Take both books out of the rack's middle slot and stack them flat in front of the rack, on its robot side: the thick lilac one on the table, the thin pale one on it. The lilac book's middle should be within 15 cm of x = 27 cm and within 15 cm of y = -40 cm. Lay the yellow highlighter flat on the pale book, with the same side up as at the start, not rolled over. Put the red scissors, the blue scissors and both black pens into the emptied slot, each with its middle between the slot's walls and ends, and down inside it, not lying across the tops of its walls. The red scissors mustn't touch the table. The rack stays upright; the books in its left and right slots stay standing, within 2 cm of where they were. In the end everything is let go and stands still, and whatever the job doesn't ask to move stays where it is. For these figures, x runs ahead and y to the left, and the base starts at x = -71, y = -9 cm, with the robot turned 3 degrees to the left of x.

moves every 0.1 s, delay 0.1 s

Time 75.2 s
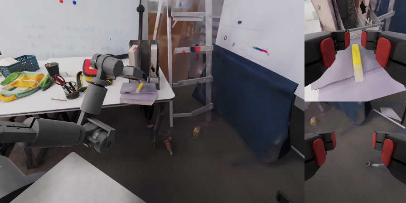C535 R670697322540564566586500448106e599638187 L478612478528555578594501465044e436602350 E531535

L508478529488497504486
L510483535485496505484
L508487529490497503500
L505487516494498502505e469433516
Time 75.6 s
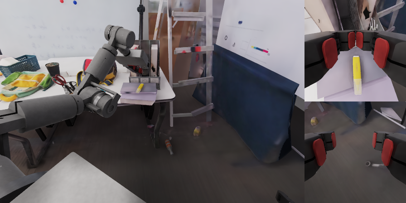C535 R670697322540564565586500448106e599637187 L482605490522569569595501469009e438571362 E531535

L504489511499499500506e473454511
L502498506498499500507
L500499503497500501507
R499505499 L500497501498500500507
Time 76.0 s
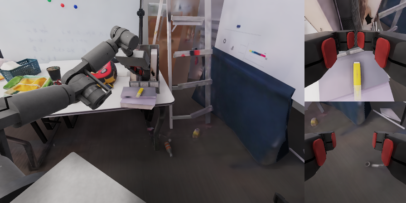C535 R671699317540564565585500448106e597633182 L483608491519572566596501471014e432556362 E531535

R499508499 L502496501496500501507
R499511499e495480502 L501499501497500501507e501478500
R499507500e496486502 L500498501497500501507e500484500
R499508499 L501499501498500500508
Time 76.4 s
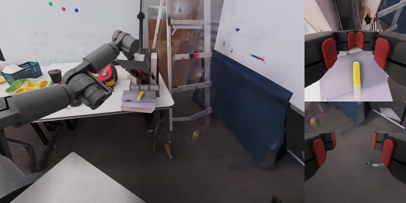C535 R668708321541564565585500447106e592634187 L482614497520574564595501470005e430556369 E531535

R498506501e500505500 L500503501499500500508e498504501
R499510499e500510499 L500505500499500501508e498509501
R499508499e500511499 L500504500499500501507e498511501
R499507500e501515498 L500504500500500500507e497515501
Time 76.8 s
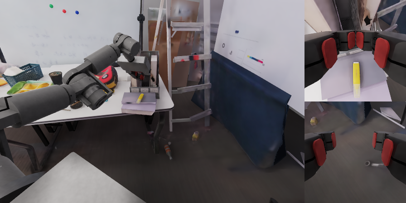C535 R665716319540565565585500448106e589638186 L479621495519574564596501471004e428559365 E531535

R499505500e503518497 L500503500500500500507e497518501
R500507500e502515498 L499507500499499500507e498515501
Re502513498 L499501500500500500507e497513501
Re502516497 L500499500500500500507e497516501
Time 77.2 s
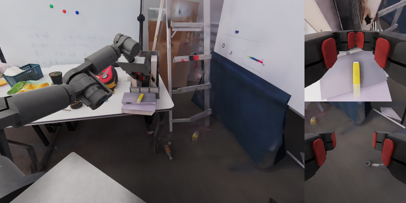C534 R670718321540565565585500448106e594638187 L483622496519575564596501471003e433560366 E531535

Re502514498 L501502500500500500507e498514501
Re503514497 L500499500500500500507e497514501
Re502515497 L499501500500500500507e497515501
Re502514497 L500500500500500500507e497514501
